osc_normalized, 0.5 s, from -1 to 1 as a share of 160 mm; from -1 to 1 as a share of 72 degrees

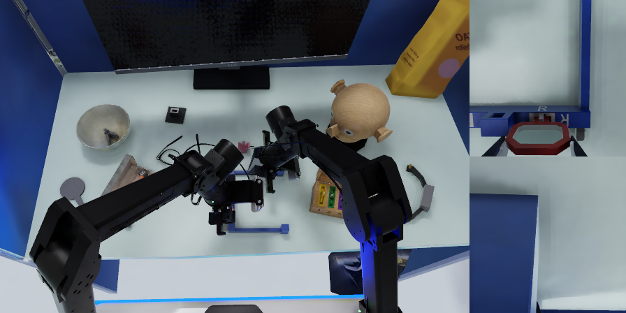R 393 -60 15, 1 51 -86, -100 1 0, 8. L 276 0 66, 0 -29 -96, -100 3 -1, 45. Camera -4 -5 864, 46 -1 -89, -2 -100 0

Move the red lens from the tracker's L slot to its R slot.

[0.000, 0.000, 0.000, 0.000, 0.000, 0.000, 1.00, -0.008, 0.020, -0.073, 0.012, 0.002, 0.001, 1.00]
